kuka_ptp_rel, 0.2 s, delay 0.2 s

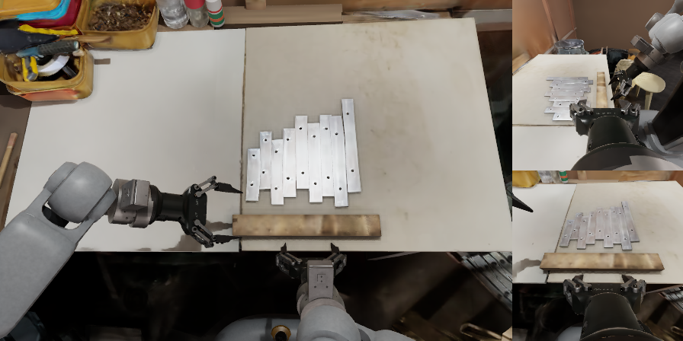R joints -50 59 -37 116 81 -22 78, 382 -61 19, 57 1 -82, 2 -100 0, 98. L joints 37 -34 17 -93 -29 11 61, 425 80 138, 1 -82 -57, -100 -1 0, 89. Camera 303 5 862, 28 6 -96, 2 -100 -6

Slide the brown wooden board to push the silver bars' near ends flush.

R: PTP_REL {A1 0.01, A2 0.17, A3 0.08, A4 -0.05, A5 0.13, A6 -0.03, A7 0.19}
R: GRIP(99.7)
L: PTP_REL {A1 -0.01, A2 0.05, A3 -0.04, A4 -0.04, A5 0.00, A6 0.01, A7 -0.02}
L: GRIP(88.8)
